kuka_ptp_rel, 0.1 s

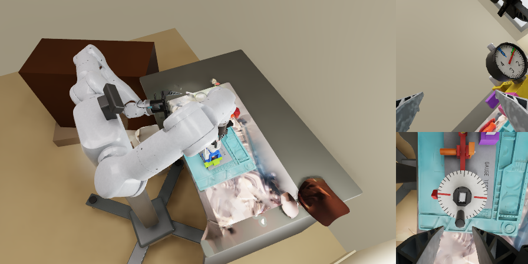R joints 45 -77 -57 -96 79 34 46, 403 -80 206, -1 0 -100, 100 -1 -1, 31. L joints 60 -10 4 -117 5 -22 66, 363 192 205, 87 -43 24, -19 -75 -64, 82. Camera 68 -577 1118, 26 51 -82, 89 -45 0

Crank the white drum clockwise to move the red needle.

R: PTP_REL {A1 1.07, A2 0.04, A3 0.06, A4 0.12, A5 -0.17, A6 0.04, A7 1.40}
R: GRIP(32.4)
L: GRIP(82.2)
